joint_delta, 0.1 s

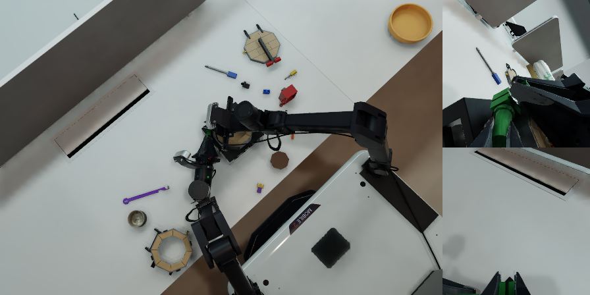R joints 34 115 79 9 -5 -4, 478 32 118, 67 56 -49, 64 -77 1, 14. L joints -19 123 47 78 30 -55, 447 63 94, 66 -75 0, -42 -37 83, 14. Camera 204 200 1200, 17 -13 -98, -69 -73 -2

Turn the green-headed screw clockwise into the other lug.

R500502502499491500486 L496497495499496797486
